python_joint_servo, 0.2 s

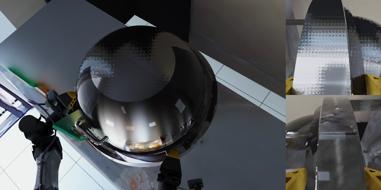R joints 56 121 82 38 50 91, 417 171 234, 99 12 -1, -1 0 -100, 61. L joints 50 130 96 36 71 -92, 473 556 238, 93 -36 1, 0 1 100, 68. Camera 276 107 995, 35 29 -89, 41 -90 -13
right.servo_j([0.982, 2.106, 1.423, 0.667, 0.866, 1.587])
right.gripper.move(0.061)
left.servo_j([0.880, 2.272, 1.682, 0.622, 1.245, -1.611])
left.gripper.move(0.068)

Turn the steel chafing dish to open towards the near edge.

right.servo_j([0.980, 2.101, 1.425, 0.670, 0.859, 1.564])
right.gripper.move(0.024)
left.servo_j([0.880, 2.279, 1.680, 0.641, 1.272, -1.629])
left.gripper.move(0.027)
